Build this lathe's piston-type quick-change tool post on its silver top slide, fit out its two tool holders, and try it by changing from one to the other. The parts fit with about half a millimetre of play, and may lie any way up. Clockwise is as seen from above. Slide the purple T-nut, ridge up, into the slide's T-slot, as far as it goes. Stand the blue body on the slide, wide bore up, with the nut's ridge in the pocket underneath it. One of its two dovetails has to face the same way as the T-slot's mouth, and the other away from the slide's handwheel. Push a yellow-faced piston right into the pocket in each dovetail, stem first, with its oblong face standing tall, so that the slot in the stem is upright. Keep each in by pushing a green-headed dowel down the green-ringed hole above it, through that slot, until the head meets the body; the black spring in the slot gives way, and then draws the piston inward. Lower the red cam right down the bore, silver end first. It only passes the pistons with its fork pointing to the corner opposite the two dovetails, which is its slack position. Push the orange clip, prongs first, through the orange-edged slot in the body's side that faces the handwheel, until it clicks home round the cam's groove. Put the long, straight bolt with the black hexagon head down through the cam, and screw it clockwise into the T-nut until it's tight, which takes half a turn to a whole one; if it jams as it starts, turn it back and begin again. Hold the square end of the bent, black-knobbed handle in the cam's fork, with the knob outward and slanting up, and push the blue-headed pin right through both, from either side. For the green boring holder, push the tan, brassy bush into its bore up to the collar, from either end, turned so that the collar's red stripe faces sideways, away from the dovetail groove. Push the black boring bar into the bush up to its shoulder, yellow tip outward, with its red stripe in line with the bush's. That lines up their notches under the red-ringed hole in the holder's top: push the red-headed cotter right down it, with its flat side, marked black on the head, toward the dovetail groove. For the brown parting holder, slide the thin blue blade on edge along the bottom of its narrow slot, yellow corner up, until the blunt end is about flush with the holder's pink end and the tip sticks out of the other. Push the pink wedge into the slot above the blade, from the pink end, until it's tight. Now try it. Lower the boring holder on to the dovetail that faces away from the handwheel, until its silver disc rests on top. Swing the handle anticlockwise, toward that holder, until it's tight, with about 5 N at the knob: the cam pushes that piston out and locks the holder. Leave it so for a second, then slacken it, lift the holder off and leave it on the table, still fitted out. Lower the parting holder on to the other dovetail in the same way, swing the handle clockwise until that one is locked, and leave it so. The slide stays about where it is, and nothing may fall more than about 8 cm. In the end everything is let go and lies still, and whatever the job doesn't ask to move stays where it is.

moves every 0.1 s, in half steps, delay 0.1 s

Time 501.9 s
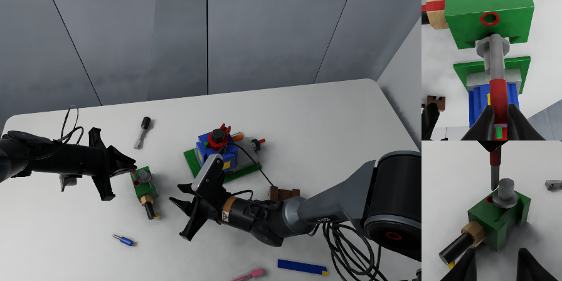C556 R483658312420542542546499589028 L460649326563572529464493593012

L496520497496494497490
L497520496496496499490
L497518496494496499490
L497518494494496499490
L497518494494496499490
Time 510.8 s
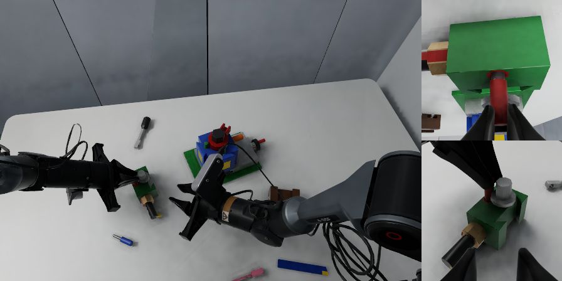C556 R483658312420542542546499589028 L459661324562573530461495592012

L497506504494486487500
L500514502491492489500
L500516498495496491500
L499514496501498490500
L501510496505498495500
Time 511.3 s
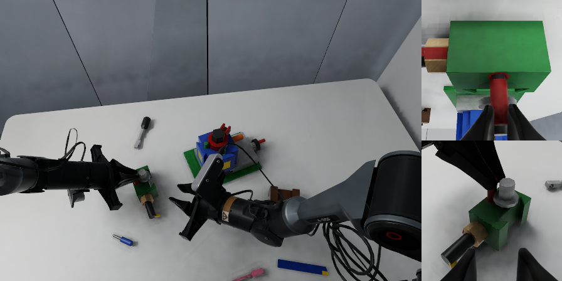C556 R483658312420542542546499589028 L458662326563570533455499589012

L503508494506500501500
L504506497499500504500
L502506500493500507500
L498508500490500501500
L496506499491500495500
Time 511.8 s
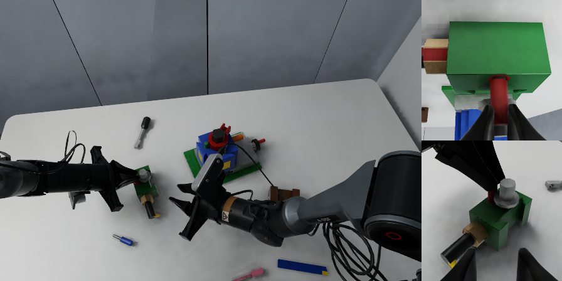C556 R483658312420542542546499589028 L458662326563570534454498589012

L496506497497502496500
L501506496502502498500
L501508494
L499512494500500500500
L497514494
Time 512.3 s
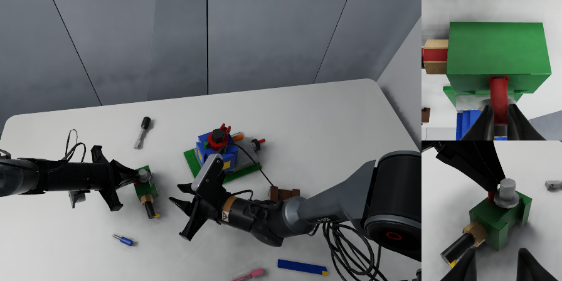C556 R483658312420542542546499589028 L459662326564569534455498589012

L497516492496500501500
L497516492
L497514494
L497514494
L495514493
L497514494
L497512494
L497510494
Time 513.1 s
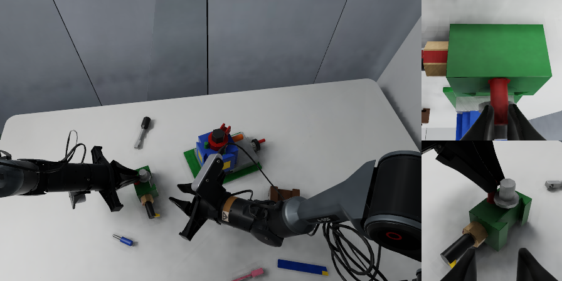C556 R483658312420542542546499589028 L459662325564570534455498589012

L497510496
L499508496
L499508496
L499508496
L499508496
L499506496
L499506496
L499506496
L499506496
L499506496
L501506496
L501504496
L501504496
L501506496
L501506496
L500502498500500500490
L500498502
L500498502500500500514
